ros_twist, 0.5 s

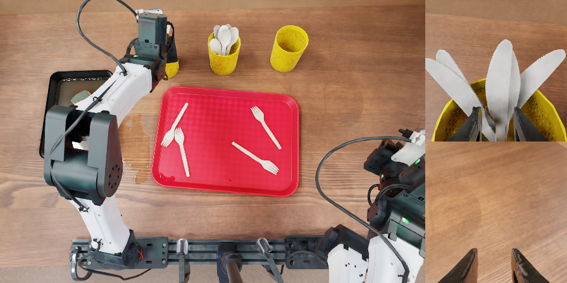R 232 -378 162, 76 -40 -51, -47 -88 -1, 26. L 552 176 113, 75 9 -65, 12 -99 0, 26. Camera 55 30 790, 29 0 -96, -2 -100 -1

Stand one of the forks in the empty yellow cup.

right_twist: {linear: {x: 0.000, y: 0.000, z: 0.000}, angular: {x: 0.00, y: 0.00, z: 0.00}}
right_gripper: {position: 0.026}
left_twist: {linear: {x: -0.062, y: -0.016, z: 0.081}, angular: {x: -0.01, y: 0.04, z: -0.13}}
left_gripper: {position: 0.051}
